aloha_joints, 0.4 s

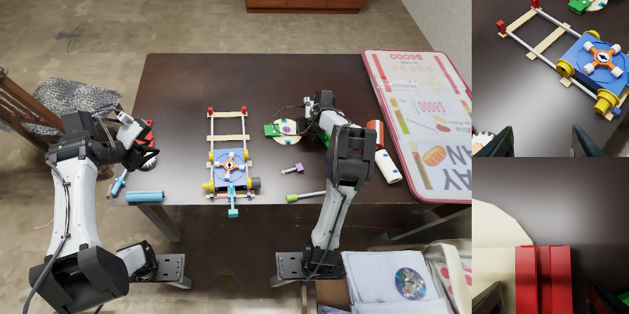R joints -8 126 90 -25 -5 -9, 520 -308 32, 49 3 -87, 4 -100 -1, 57. L joints 19 69 66 -58 45 53, 291 227 247, 55 -56 -62, -71 -70 0, 41. Camera -98 -2 843, 51 -2 -86, -2 -100 2
[0.338, 1.210, 1.153, -1.020, 0.784, 0.928, 0.42, -0.137, 2.191, 1.564, -0.441, -0.093, -0.158, 0.58]

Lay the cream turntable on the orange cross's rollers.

[0.338, 1.210, 1.153, -1.020, 0.784, 0.928, 0.42, -0.129, 2.193, 1.571, -0.436, -0.076, -0.142, 0.59]
